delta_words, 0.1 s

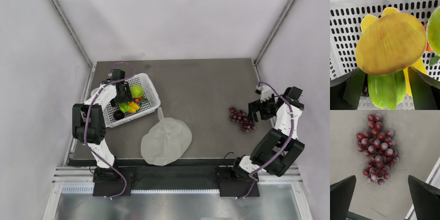R 438 831 437, -24 79 56, 92 1 39, 86. L -270 889 550, -15 91 38, 95 2 32, 69. Camera 963, -3 87 49, 100 3 0

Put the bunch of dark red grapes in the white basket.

R right 0 tipaway 0 open 1 L right 1 up 6 away 4 tipaway 1 open 1
